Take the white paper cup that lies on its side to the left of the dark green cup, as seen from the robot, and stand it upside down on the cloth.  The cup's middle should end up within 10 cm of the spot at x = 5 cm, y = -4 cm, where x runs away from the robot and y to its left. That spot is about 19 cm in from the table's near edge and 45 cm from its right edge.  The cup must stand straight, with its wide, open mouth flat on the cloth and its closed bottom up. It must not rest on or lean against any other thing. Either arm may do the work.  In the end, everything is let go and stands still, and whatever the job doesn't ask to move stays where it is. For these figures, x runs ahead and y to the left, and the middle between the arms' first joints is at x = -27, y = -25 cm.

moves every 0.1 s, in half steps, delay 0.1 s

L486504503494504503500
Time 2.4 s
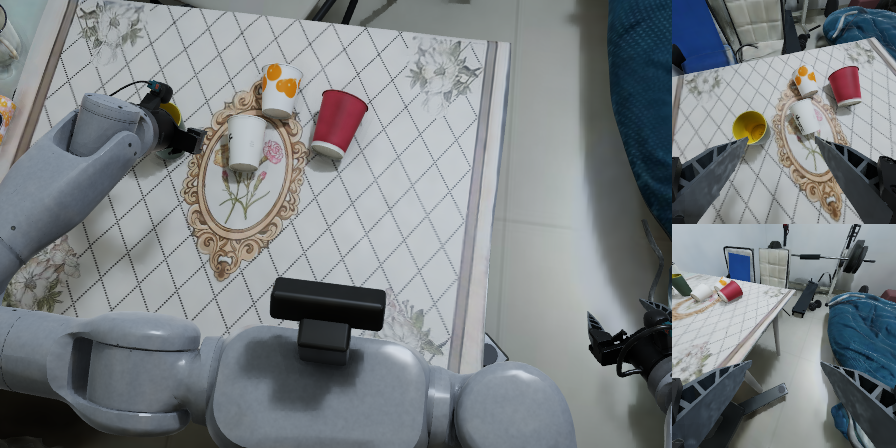C568 R604803341481561577597500523082e586731228 L435804415520584550593501462083e381742318

L472506503489510507500
L453510509485514510500
L441516510480516514500
L432518515478516516500
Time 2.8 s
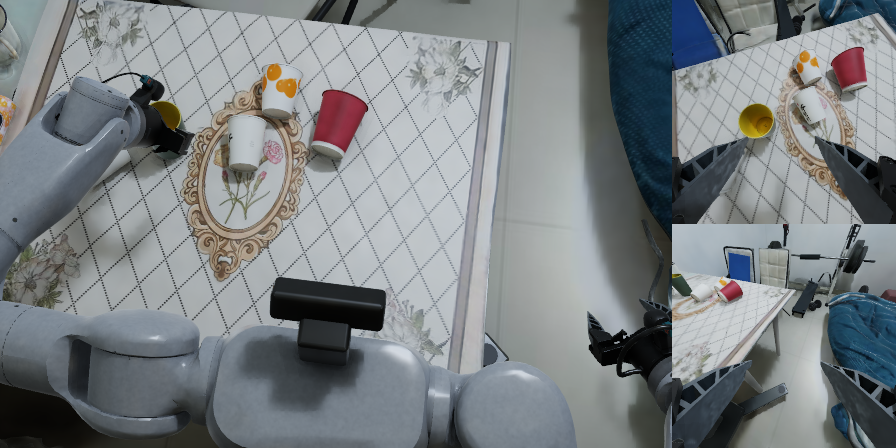C568 R604803341481561577597500523082e586731228 L428807415519591537588501452083e382739322

L424518516478518520500
L420524516478518520500e518466554
L424526518478518518500
L458516514487510511500
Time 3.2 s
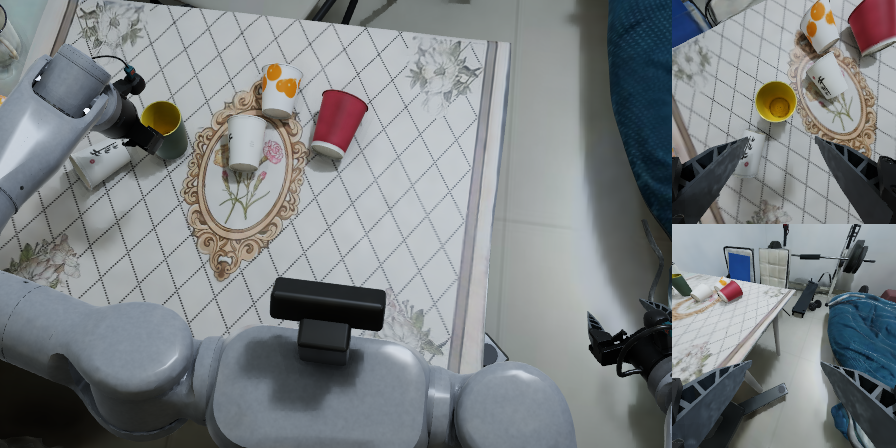C568 R604803341481561577597500523082e586731228 L415812416512597521581503441083e384733331

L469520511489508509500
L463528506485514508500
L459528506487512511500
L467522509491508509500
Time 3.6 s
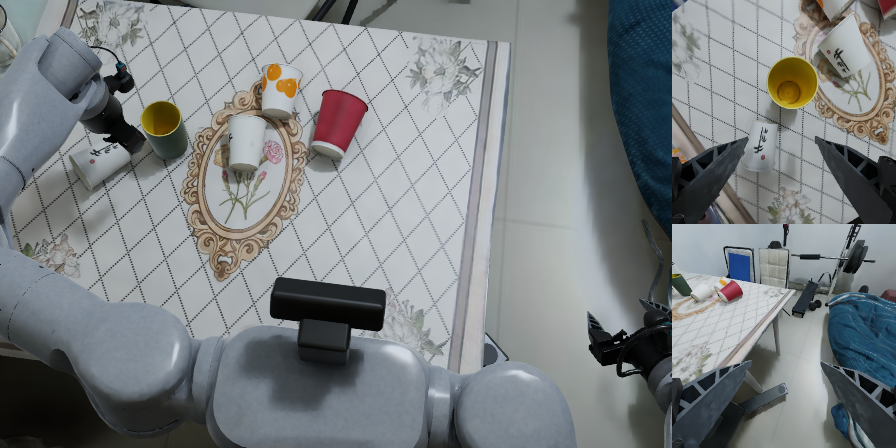C568 R604803341481561577597500523082e586731228 L405818418506599510575502433083e389732339

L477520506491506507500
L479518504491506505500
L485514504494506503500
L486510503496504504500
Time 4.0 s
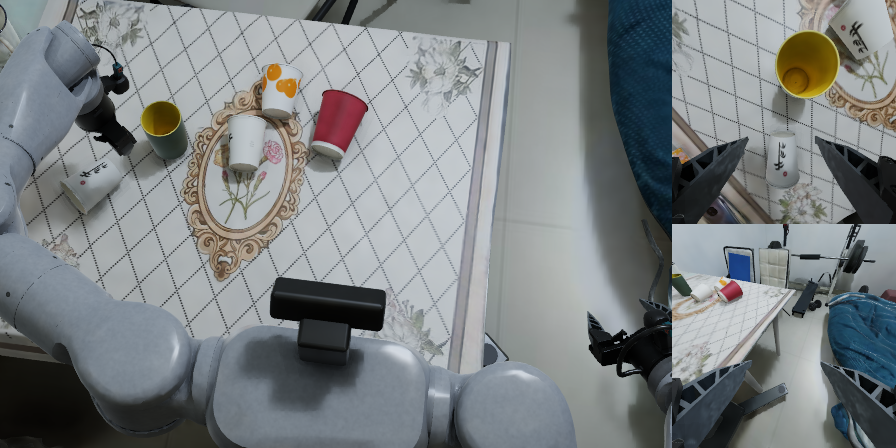C568 R604803341481561577597500523082e586731228 L401821419503600504572500430083e393732343

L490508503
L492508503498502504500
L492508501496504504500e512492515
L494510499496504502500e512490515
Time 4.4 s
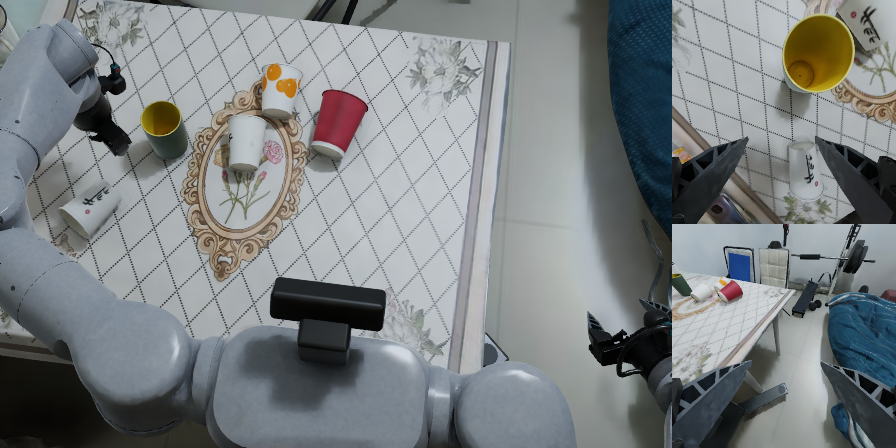C568 R604803341481561577597500523082e586731228 L399823419502600502571500429083e395733346

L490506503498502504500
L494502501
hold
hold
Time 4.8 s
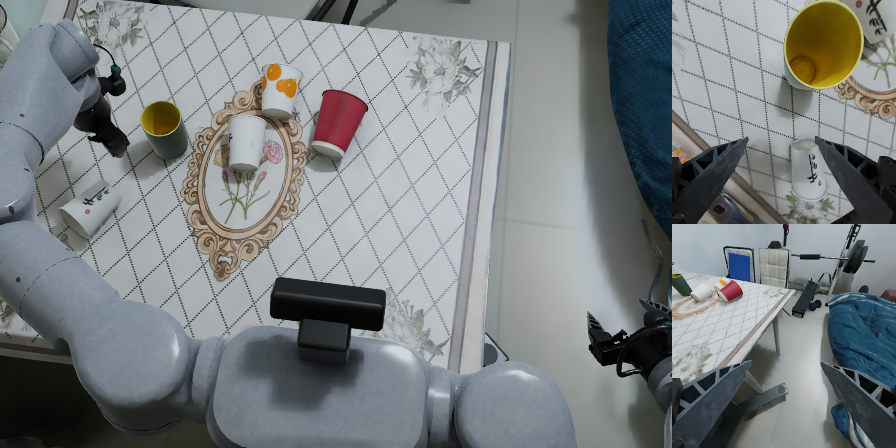C568 R604803341481561577597500523082e586731228 L398824419500600500570500428083e396732348

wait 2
L506510483493496505500
L514518465489492511500
L511532453484490514500
L504544442480486516500
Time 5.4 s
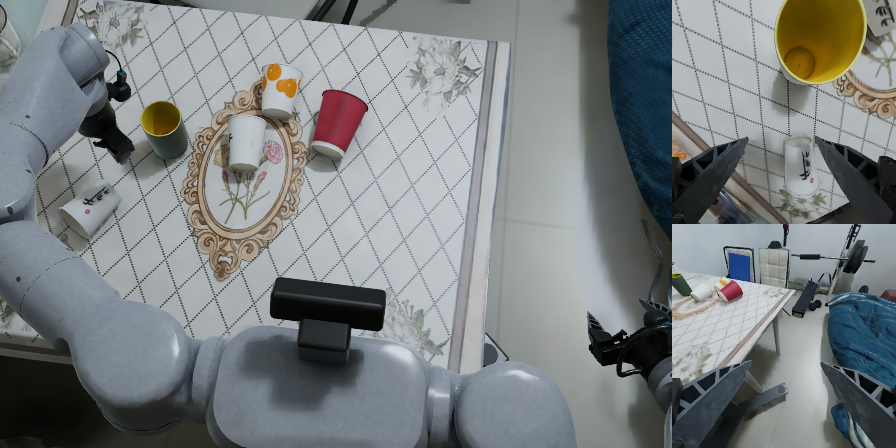C568 R604803341481561577597500523082e586731228 L399826415495600495573500432083e396732348

L501536456485490512500
L494538463491496505500
L480546458494496503500
L482540460494496503500
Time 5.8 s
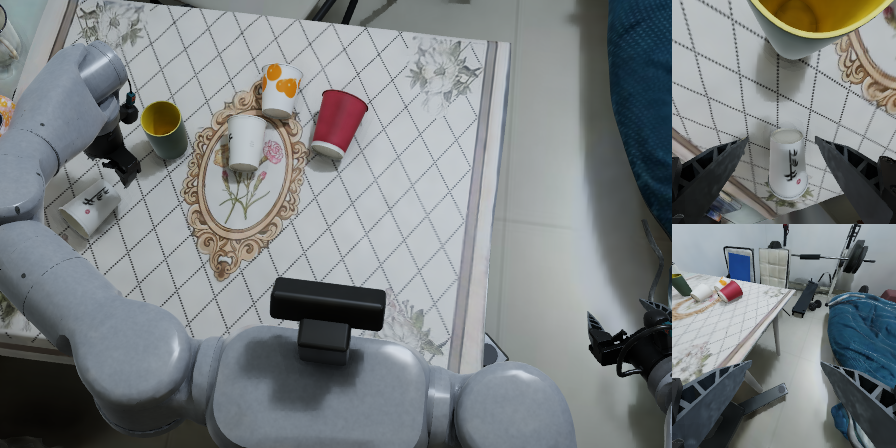C568 R604803341481561577597500523082e586731228 L398834406488598486577500436083e397735348

L485530470
L486528476e493498493
L484524478e494496495
L484514484
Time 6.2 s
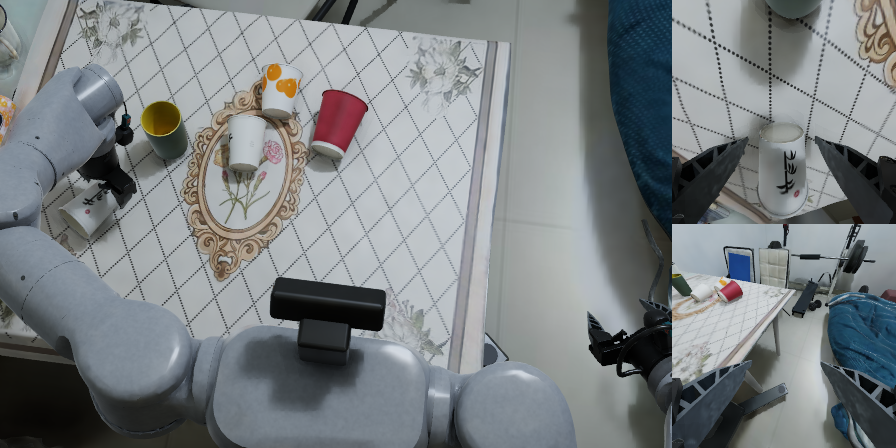C568 R604803341481561577597500523082e586731228 L395841400487598483578499437083e396737346

L493508493502500500495
L497508492500500500495
L499506494500498500490
L500504498500498500490
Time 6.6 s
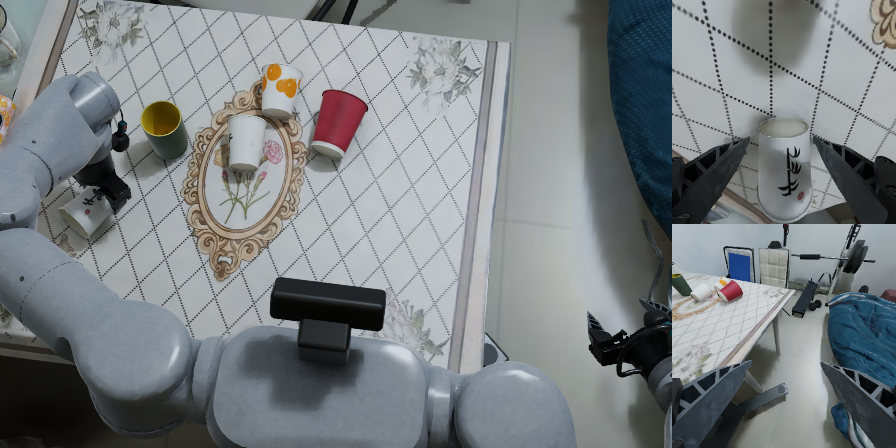C568 R604803341481561577597500523082e586731228 L393842399486598484578500437077e395737345

L500502498498500498490
L500500498498500498490
L498500500500500502490
L500500500502500502490
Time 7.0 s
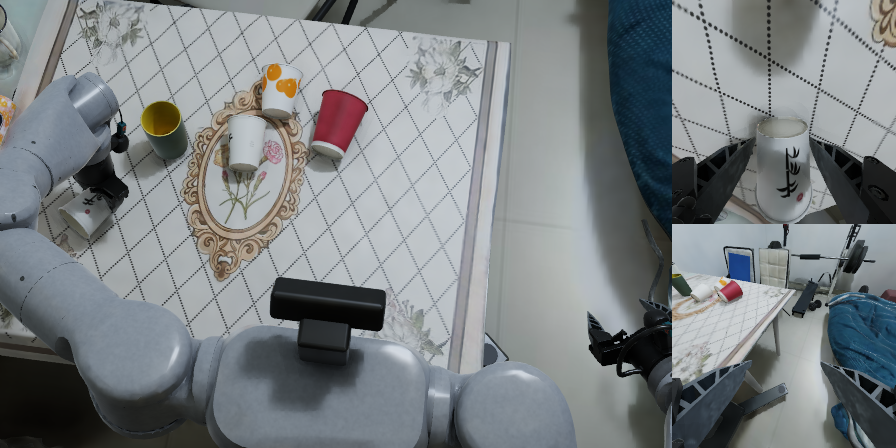C568 R604803341481561577597500523082e586731228 L393843398487598483578499437062e395737345

L502500500500500500490
L502500500500500498495
L500502502500500500495
L498490498500500500495
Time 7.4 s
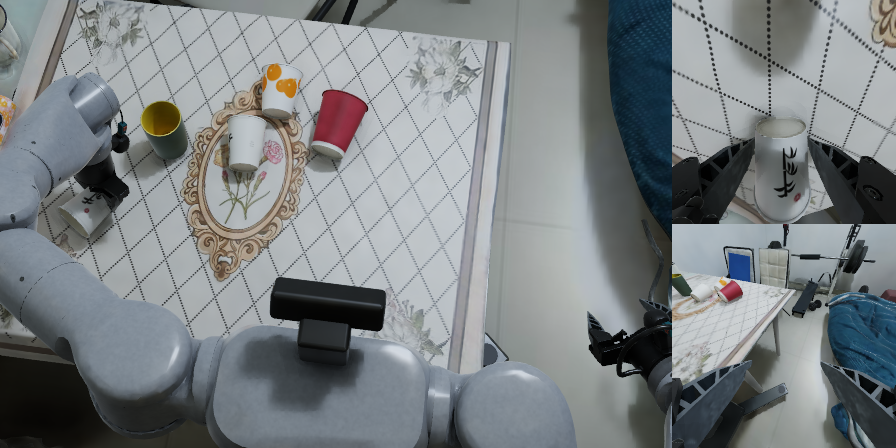C568 R604803341481561577597500523082e586731228 L393842398487598484578500437060e395736345

L496478496500500500505
L494466495
L494460497e489466493
L496476500e494474497
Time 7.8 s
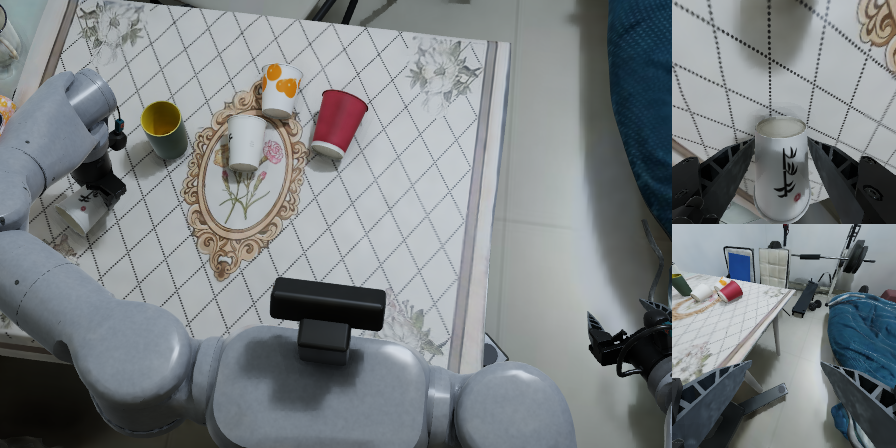C568 R604803341481561577597500523082e586731228 L393837397487598483578499437060e393734344

L494490501
hold
hold
hold
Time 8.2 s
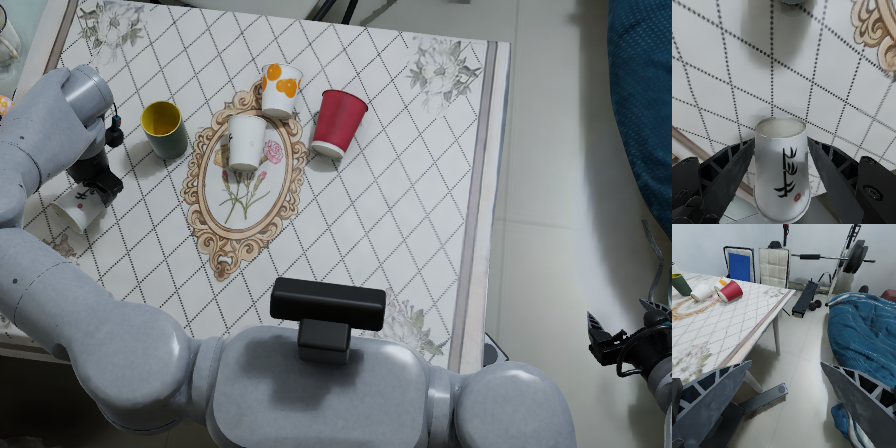C568 R604803341481561577597500523082e586731228 L393835398487598484578500437060e392731343

L508494497507498495500
L517486494515498490500
L530476487524496484500
L540472482528496481500
L545474477528496479500
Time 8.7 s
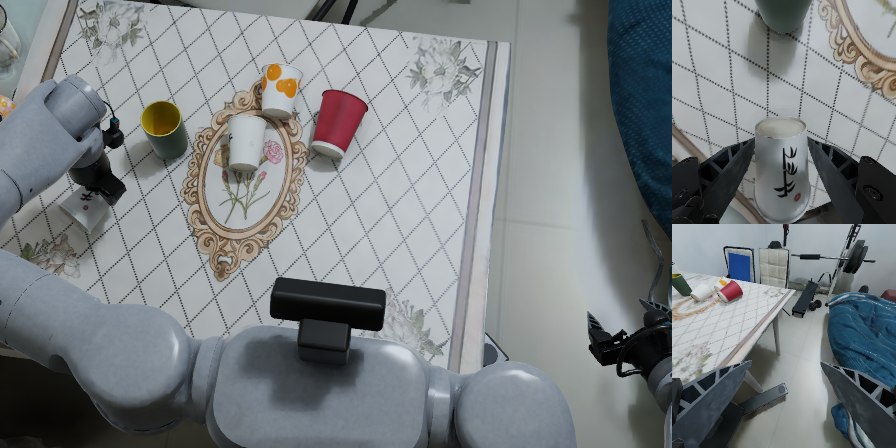C568 R604803341481561577597500523082e586731228 L397832397495600497579502438060e386730333

L549476475530496479500
L551480473530496479500
L552482469528498479500
L553484469528498481500
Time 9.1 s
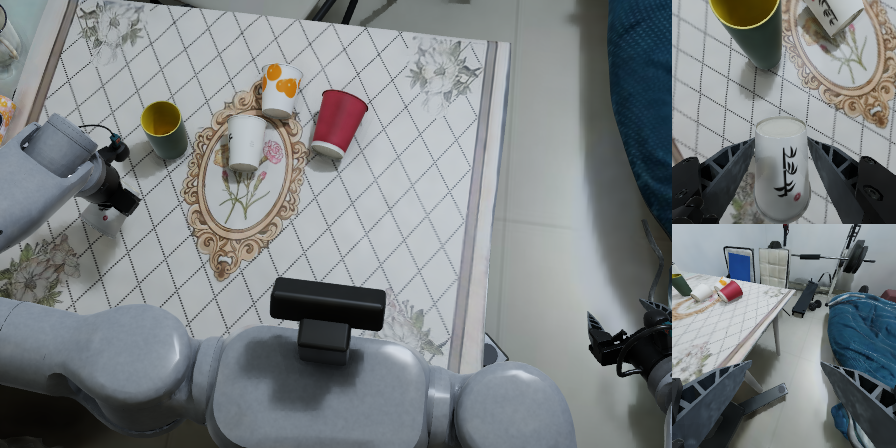C568 R604803341481561577597500523082e586731228 L408827393511597521581504441060e378727316

L554486467528496481500
L558492464526496481500
L556496464526496481500
L558498464526498479500
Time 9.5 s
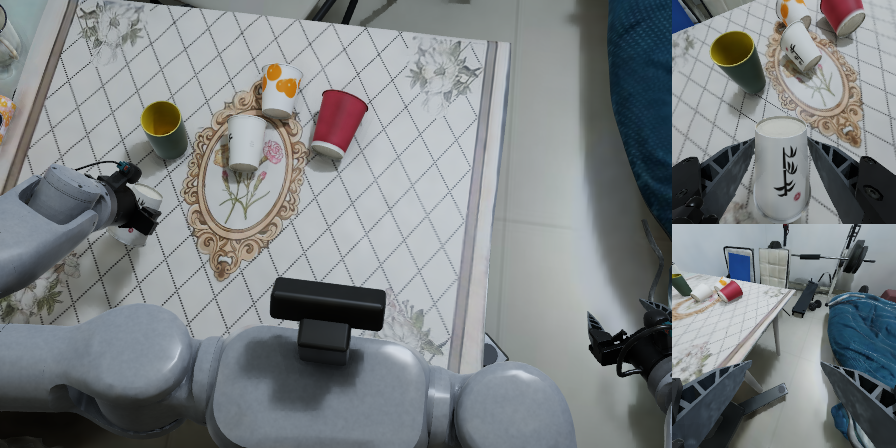C568 R604803341481561577597500523082e586731228 L420823389523587543583505444060e376724303

L556500464526498481500
L554504463526496481500
L556506464526496481500
L552510463526498481500
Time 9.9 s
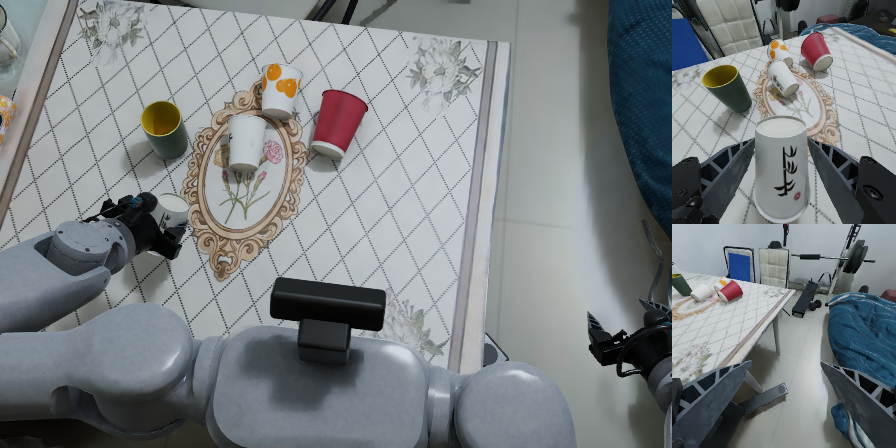C568 R604803341481561577597500523082e586731228 L432822384534570562585506447060e376723298

L556512464526498481500
L552518465524498480500
L554520465524500480500
L545524471526500483500
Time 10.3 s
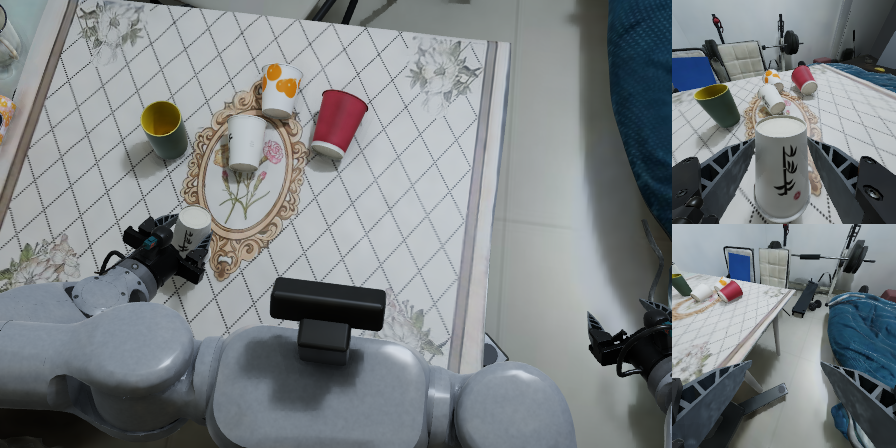C568 R604803341481561577597500523082e586731228 L444821379542545579587505452060e377728307

L545526471524500480500
L529522477511502489500
L526524479511502491500
L521516488522498486500
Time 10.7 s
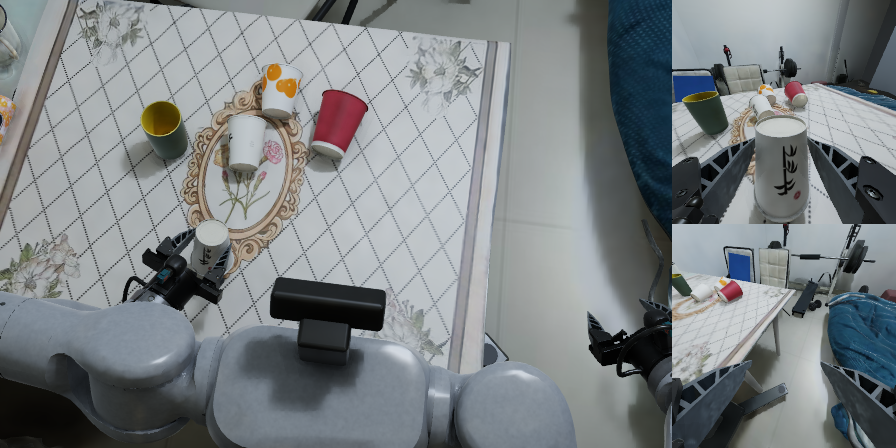C568 R604803341481561577597500523082e586731228 L449824376544529585588503453060e380737319

L526522483513502487500
L517522488507502493500
L511518493507500495500
L511516495506500497500e511532493
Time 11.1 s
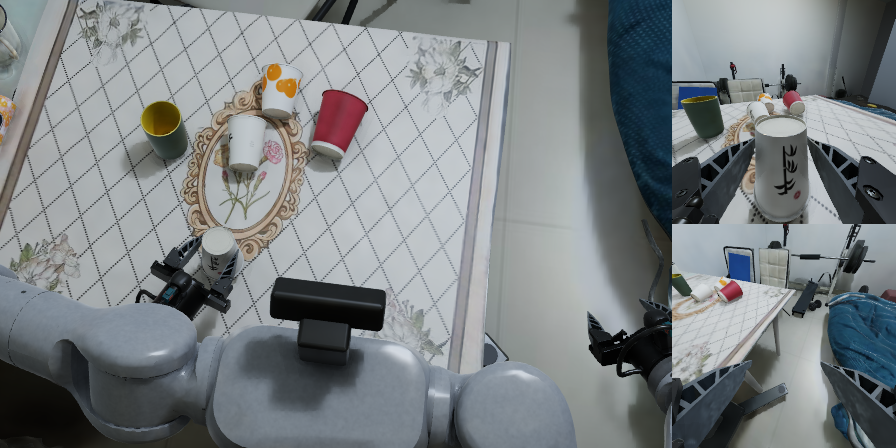C568 R604803341481561577597500523082e586731228 L453827374546517587589501454060e385746325

L509514495506500497500e507528489
L507514495504500496500
L509514495504500496500
L508510497506500497500
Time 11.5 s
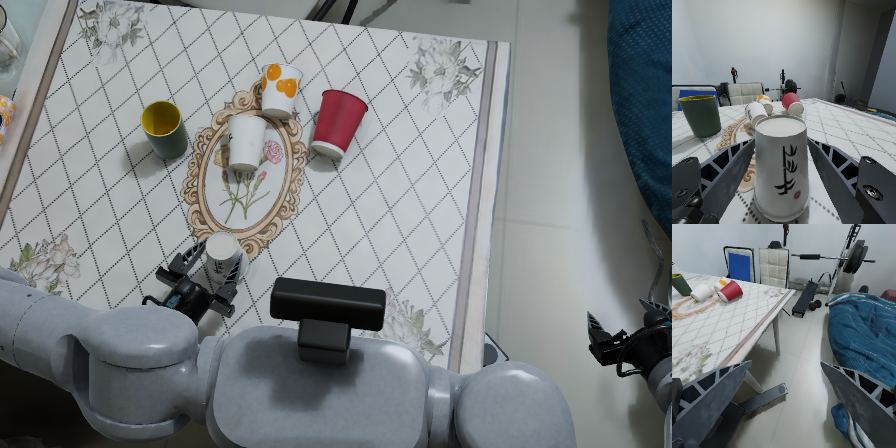C568 R604803341481561577597500523082e586731228 L454829374546511588589501454060e387752325

L506510497
L502506498
Le497504490
Le497504490
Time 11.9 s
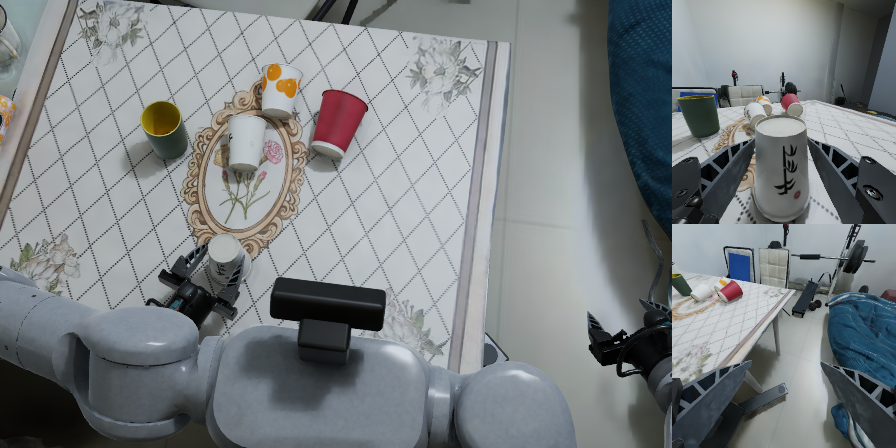C568 R604803341481561577597500523082e586731228 L455830373546509588588501453060e388755325

L496502500
hold
hold
L500506500498500500500
L500510500496500500500
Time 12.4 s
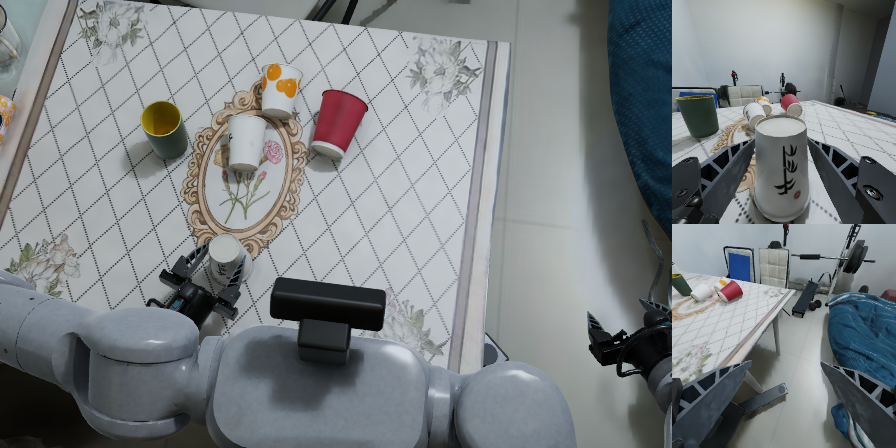C568 R604803341481561577597500523082e586731228 L455830373546509588589501454060e388755324

L502512498
L504510498
L502512500
L502512498
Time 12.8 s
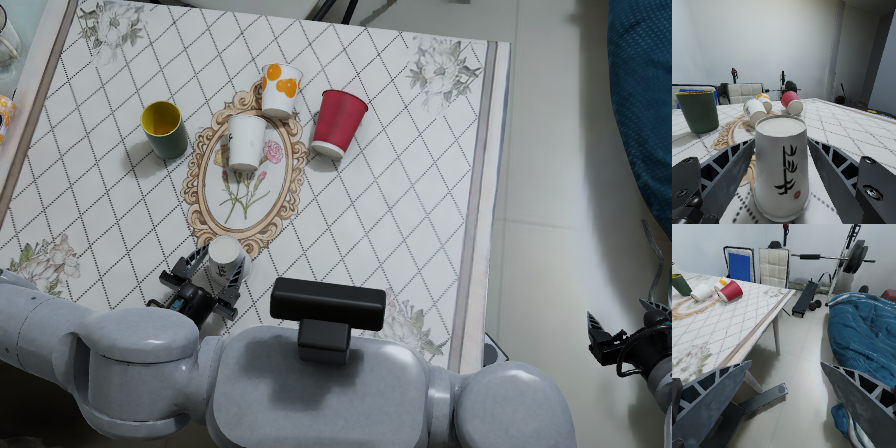C568 R604803341481561577597500523082e586731228 L455832374546510588589500454060e388756324

L500500500
L500500500
hold
hold
